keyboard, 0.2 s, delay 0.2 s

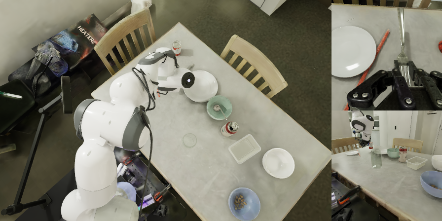R -14 1036 537, -32 78 54, 77 -12 63, 23. Camera 1107, -1 96 28, 100 1 0

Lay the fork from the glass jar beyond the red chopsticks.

> f8 k1 e2 j1 x23
